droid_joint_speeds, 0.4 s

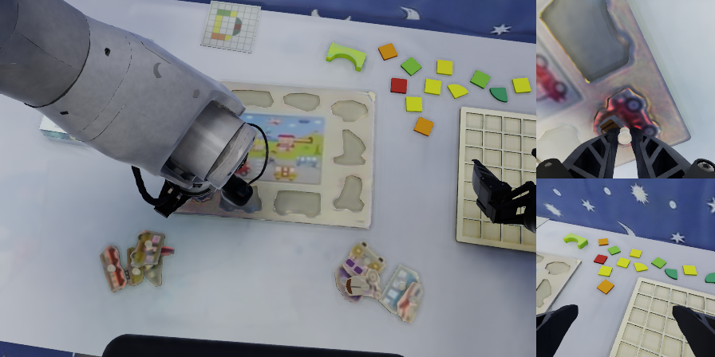R joints -114 -83 124 -133 -10 49 55, 353 -297 132, 77 24 -59, 27 -96 -3, 82. L joints -25 -82 63 -110 -55 34 -22, 339 132 26, 10 20 -98, -88 48 1, 10. Camera 81 -4 794, 33 2 -94, 7 -100 0

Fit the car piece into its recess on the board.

[0.00, 0.00, 0.00, 0.00, 0.00, 0.00, 0.00, 0.00, 0.03, 0.00, 0.00, 0.02, 0.00, 0.01, 0.02, 1.00]
